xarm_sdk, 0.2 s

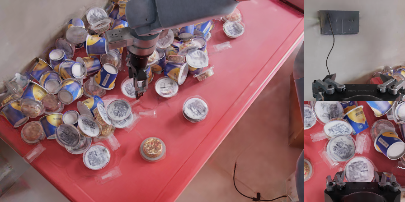R 534 -299 65, 7 12 -99, 87 -49 0, 70. L 541 201 231, 94 -17 -28, -18 -98 0, 104. Camera 134 49 892, 35 -37 -86, -73 -69 0
right.set_servo_cartesian([533.8, -298.8, 65.5, -179.9, -8.0, 60.4])
right.set_gripper_position(576)
left.set_servo_cartesian([540.8, 200.9, 231.2, -179.7, -73.8, -10.5])
left.set_gripper_position(850)

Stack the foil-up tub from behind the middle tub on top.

right.set_servo_cartesian([523.0, -299.2, 78.3, -179.8, -7.8, 60.5])
right.set_gripper_position(509)
